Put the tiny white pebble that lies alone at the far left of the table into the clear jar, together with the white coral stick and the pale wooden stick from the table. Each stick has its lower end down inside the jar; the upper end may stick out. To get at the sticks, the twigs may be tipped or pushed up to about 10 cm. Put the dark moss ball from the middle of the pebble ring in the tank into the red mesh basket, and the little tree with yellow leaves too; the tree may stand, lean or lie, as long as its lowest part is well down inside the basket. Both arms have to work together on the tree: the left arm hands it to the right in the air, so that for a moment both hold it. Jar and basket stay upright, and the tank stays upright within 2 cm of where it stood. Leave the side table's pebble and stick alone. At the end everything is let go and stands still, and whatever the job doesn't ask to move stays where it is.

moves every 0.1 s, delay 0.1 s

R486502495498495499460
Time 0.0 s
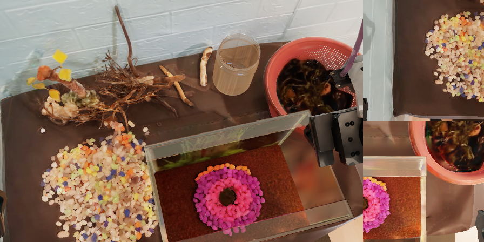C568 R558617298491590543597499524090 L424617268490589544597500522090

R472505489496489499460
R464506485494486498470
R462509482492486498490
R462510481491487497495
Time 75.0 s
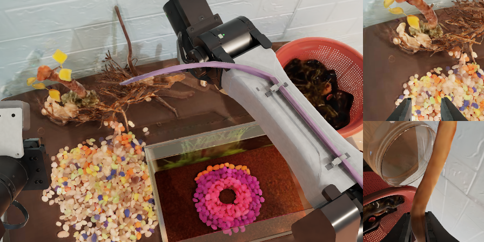C568 R527635346539570559491439578010 L437632296497572569600500504021

R519426505511485477500
R520430506510487477500
R522434506508488477500
R523444508504490476500
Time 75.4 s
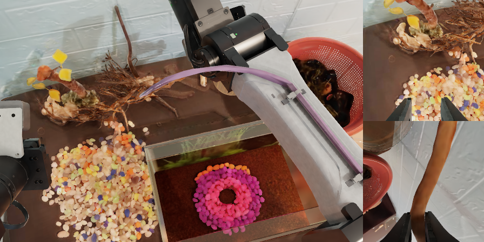C568 R530624347543560567464443574010 L437632296497572569600500504021

R524451510502492475500
R523459510501496479500
R520471509499499482500
R517482508497500484500
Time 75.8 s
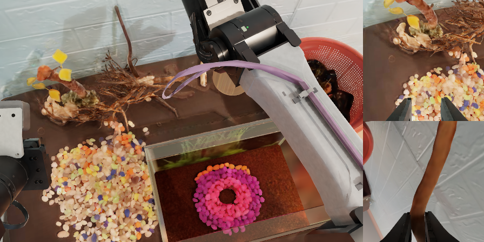C568 R534616350548553570446454571010 L437632296497572569600500504021

R517490506495501484500
R518491504495502485500
R518488503496503487500
R517486502498503489500
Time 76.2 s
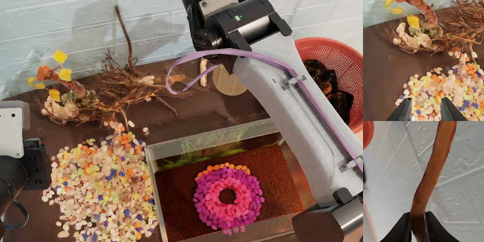C568 R536618353553551567440467573010 L437632296497572569600500504021

R516486501498503489500
R516487501497503489500
R516487502498503490500
R515486500499502492500
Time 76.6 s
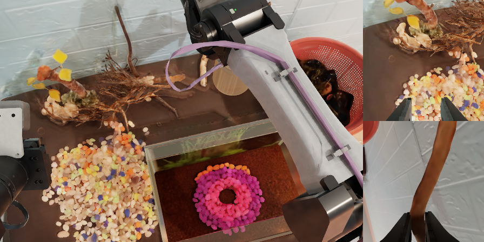C568 R537619355558550564438476574010 L437632296497572569600500504021

R515485497500502494500
R513482497502502496500
R512482497503502497500
R511482497503503497500
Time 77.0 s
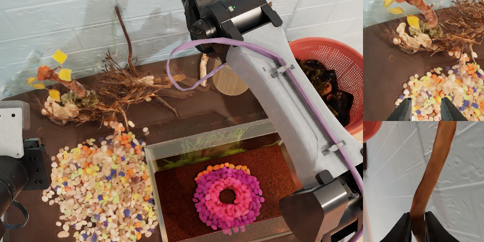C568 R538620355559550563437481575010 L437632296497572569600500504021

R511482497503503497500
R511482497503503497500
R510483497503502498500
R510483498503502498500
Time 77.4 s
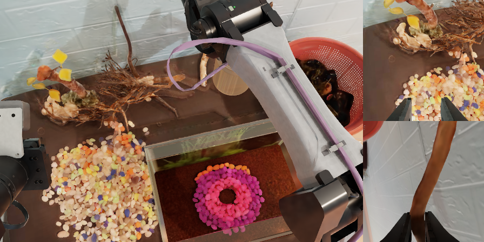C568 R539620355560550563437482575010 L437632296497572569600500504021

R510483498504502498500
R510483498504502498500
R510483498504502498500
R510482498504503499500
R510481498504503499500
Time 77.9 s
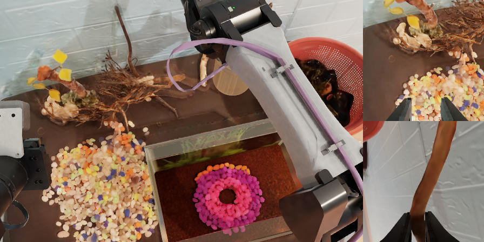C568 R538620355560550563436482575010 L437632296497572569600500504021

R510481498504503499500
R510482498504502499500
R510483498504502498500
R510483498504503499500
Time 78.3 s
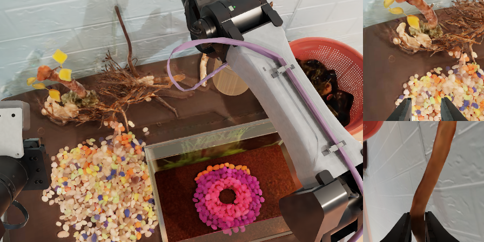C568 R539620355560550563436482575010 L437632296497572569600500504021

R510483498504503499500
R510482498504503499500
R510482498504503499500
R510482498504502499500
R510482498504503499500
R510482498504503499500
R510482498504503499500
R508496499504503498500
R506510499505503497500
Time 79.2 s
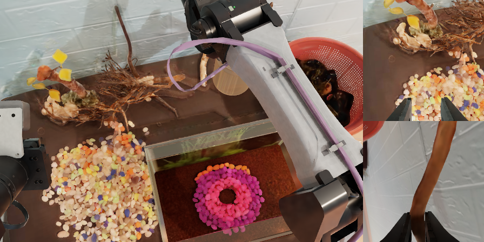C568 R539620355560550563436482575010 L437632296497572569600500504021

R505522499505504496500
R504518499507504497500
R502505502512504499500
R499504503513504499500
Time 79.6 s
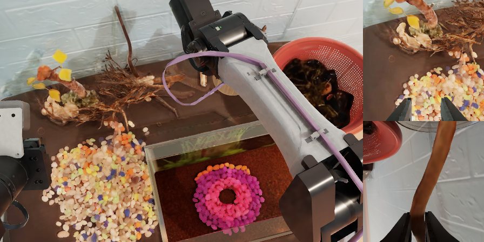C568 R540637354564550558437492577010 L437632296497572569600500504021

R498506502512503499500
R497506503512503499500
R498500503510503499500
R498499504509502500500
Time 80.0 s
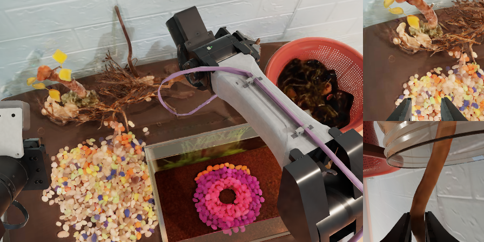C568 R539646354566547559437490577010 L437632296497572569600500504021

R498500504507501500500
R499504503506501500500
R499500503505501499500
R498499503504500500500
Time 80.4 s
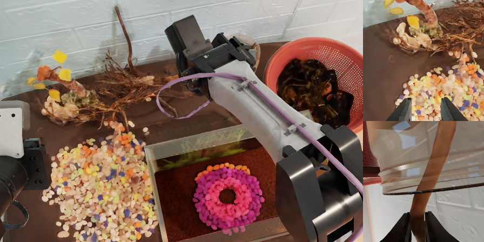C568 R538650355565545561437487577010 L437632296497572569600500504021

R498498503503499501500
R498498502502498501500
R498497502
R498497502
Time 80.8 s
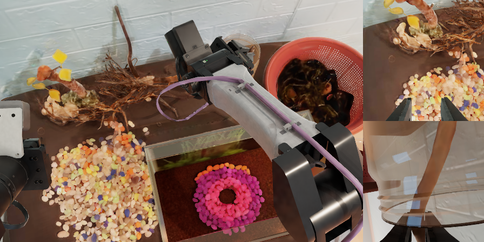C568 R537653355565545561437487576010 L437632296497572569600500504021

R499497502
R499498502
R499496502
R500497501
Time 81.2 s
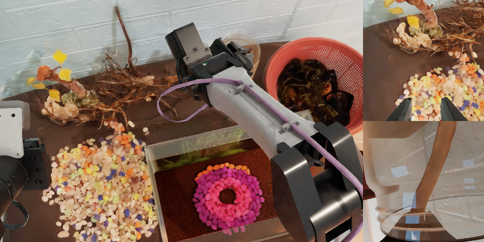C568 R537654356564545562437485576010 L437632296497572569600500504022

R500497500
R500497500
R500497499
R500497499
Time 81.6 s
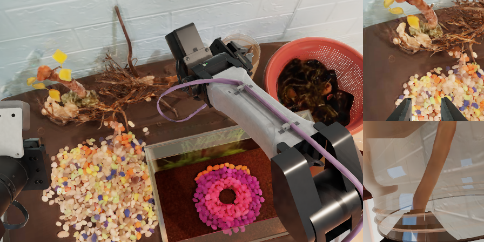C568 R537654356564545563436485576010 L437632296497572569600500504022

R500497499
R500497499
R500497499
R500497499
R500497499
R500497499
R500497499
R500497499
R500497499
R500497499
R500497499
R500497499
R500497499
R500497499
R501497500
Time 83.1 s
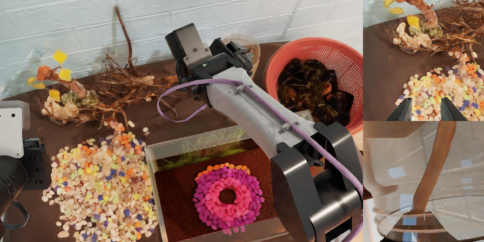C568 R537654356564545563436485576010 L437632296497572569600500504022

R500497500
R500497500
R500497501
R500497501
R500497501500500501514
R500497501500500501511
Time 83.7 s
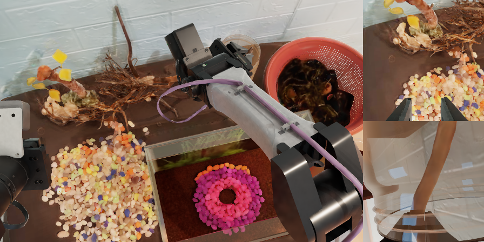C568 R537654356564545563436486576012 L437632296497572569600500504022

R500497501501500501507
R500498502
R500498502
R500498502
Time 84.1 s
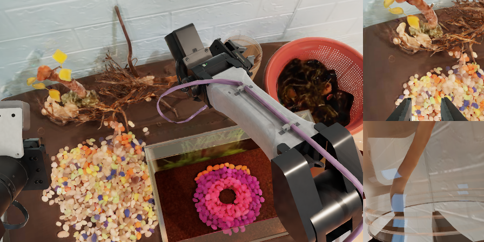C568 R537654355564545562436486576021 L437632296497572569600500504022

R501498502
R500498502
R500498502
R500498502
R500498502
R500498502
R500498502
R500498502
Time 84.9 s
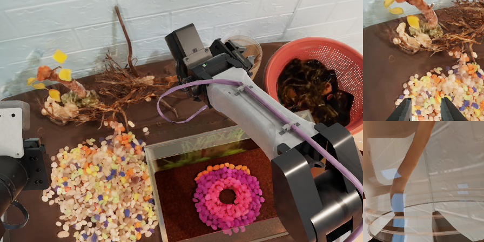C568 R537654355564545563436486575021 L437632296497572569600500504022

R501498502
R501498501
R501498501
R501498501
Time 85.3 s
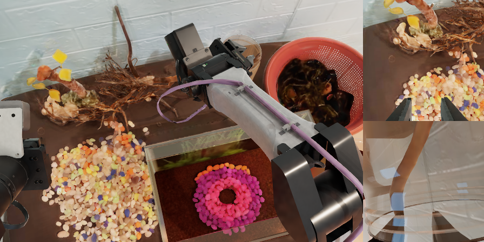C568 R537654356563545563436485575021 L437632296497572569600500504022

R501498501
R501498501
R501498501
R501498501
R501498501
R501498501
R501498501
R501498501
R501498501
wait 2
R500489500
R500479500
R500466500
R501455500
R497460495503504506500
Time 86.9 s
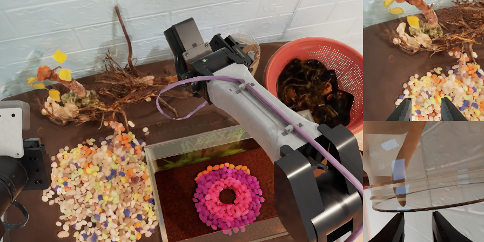C568 R536649356563545563436485575021 L437632296497572569600500504022

R493471489505508511500
R489492485506512515500
R485509481506513518500
R482523480505514519500
